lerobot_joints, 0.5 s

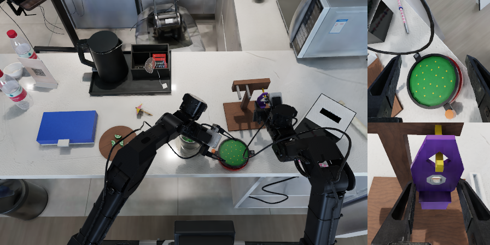R joints 8 126 -56 -51 -3 -1, 531 -257 107, 93 10 -37, 11 -99 1, 43. L joints -38 143 -119 27 -60 74, 332 -108 143, -30 -87 -40, -79 46 -40, 68. Camera 2 28 918, 48 1 -88, 1 -100 0
{"right_j1.pos": 8.5, "right_j2.pos": 125.9, "right_j3.pos": -56.1, "right_j4.pos": -51.0, "right_j5.pos": -3.0, "right_j6.pos": -1.4, "right_grip.pos": 42, "left_j1.pos": -38.0, "left_j2.pos": 142.7, "left_j3.pos": -118.9, "left_j4.pos": 26.8, "left_j5.pos": -60.1, "left_j6.pos": 74.5, "left_grip.pos": 68}

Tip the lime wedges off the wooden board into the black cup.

{"right_j1.pos": 8.8, "right_j2.pos": 123.4, "right_j3.pos": -53.0, "right_j4.pos": -51.5, "right_j5.pos": -3.2, "right_j6.pos": -1.3, "right_grip.pos": 55, "left_j1.pos": -33.1, "left_j2.pos": 138.0, "left_j3.pos": -115.7, "left_j4.pos": 30.9, "left_j5.pos": -50.8, "left_j6.pos": 61.5, "left_grip.pos": 84}
